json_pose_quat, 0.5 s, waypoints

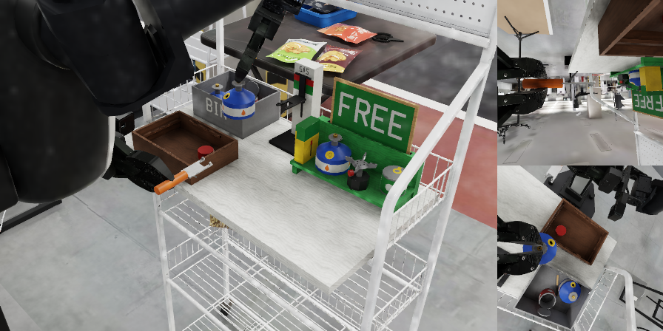R 468 15 231, -19 36 -91, 87 49 0, 9. L 200 -49 134, 23 -97 -11, -1 -12 99, 17. Camera -295 -693 720, 61 55 -57, 67 -75 0
{"right": {"position": [0.468, 0.015, 0.231], "rotation": [0.178, -0.494, -0.844, -0.107], "gripper": 0.009}, "left": {"position": [0.200, -0.049, 0.134], "rotation": [0.661, 0.742, 0.072, 0.088], "gripper": 0.017}}

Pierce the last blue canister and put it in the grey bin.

{"right": {"position": [0.543, 0.071, 0.233], "rotation": [0.163, -0.599, -0.773, -0.134], "gripper": 0.000}, "left": {"position": [0.234, -0.016, 0.139], "rotation": [0.600, 0.785, -0.112, 0.105], "gripper": 0.000}}
